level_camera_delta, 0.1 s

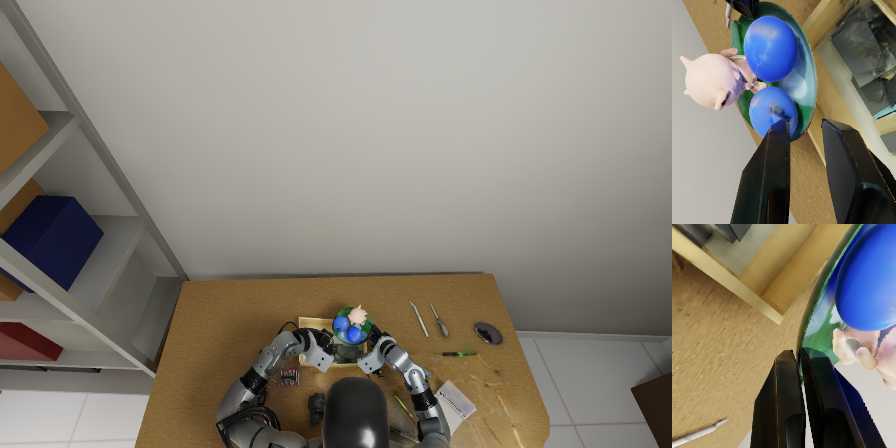R 121 1008 404, -31 71 63, -60 -66 45, 2. L -11 965 376, 63 69 35, -49 70 -51, 17. Camera 1123, 1 76 65, 100 -1 0

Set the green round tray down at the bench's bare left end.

R500500500500500500498 L513522504502498502499
